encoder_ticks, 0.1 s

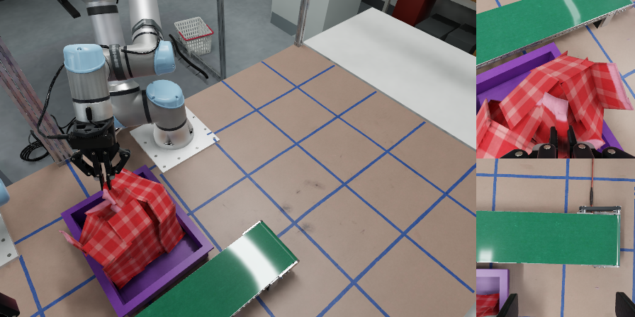R joints 93 -91 87 -95 -91 0, 520 -226 380, 14 -1 -99, 3 -100 2, 88. L joints -116 -60 -130 -53 84 -1, 274 55 290, 35 -30 -89, -48 -87 11, 12. Camera 819 26 956, -48 39 -79, 63 78 0
3102,1007,3040,968,1015,2046,88,732,1369,574,1448,3004,2037,12

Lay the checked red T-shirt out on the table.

3102,1007,3040,968,1015,2046,88,729,1374,757,1272,3031,2009,0
